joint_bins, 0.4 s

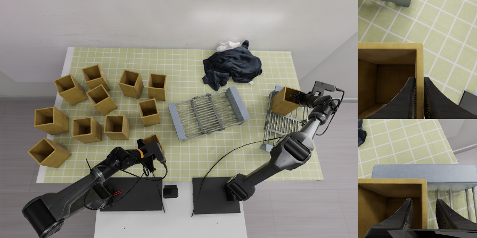R joints -47 119 -104 22 48 -37, 406 -653 149, 56 -20 -81, -35 -94 -1, 28. L joints -46 67 -39 -19 37 30, 157 64 121, 20 -45 -87, -91 -40 0, 6. Camera 3 0 982, 35 -5 -94, -4 -100 4

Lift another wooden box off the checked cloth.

127 124 130 128 130 128 76 128 126 123 131 134 125 0
